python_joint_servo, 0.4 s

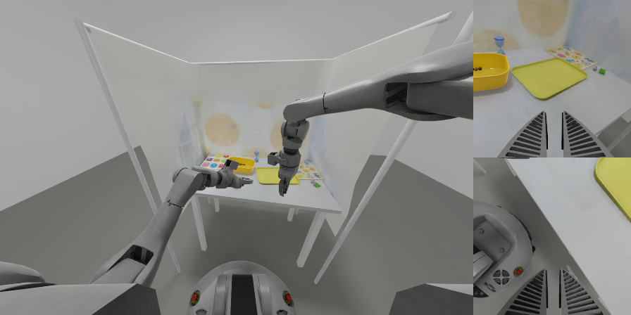R joints 47 -32 -128 -87 107 -70 3, 386 -210 127, 7 -7 -100, 72 -69 10, 18. L joints 53 13 16 -110 -16 64 -25, 487 -48 124, 58 -65 -49, -67 -72 17, 22. Base. Camera -126 24 592, 89 0 -46, 0 -100 0
right.servo_j([0.828, -0.555, -2.226, -1.522, 1.864, -1.230, 0.045])
right.gripper.move(0.018)
left.servo_j([0.918, 0.225, 0.283, -1.926, -0.282, 1.111, -0.440])
left.gripper.move(0.022)
base.move(0.000, 0.000, 0.000)

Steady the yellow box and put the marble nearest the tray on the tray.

base.move(0.019, -0.006, 0.021)
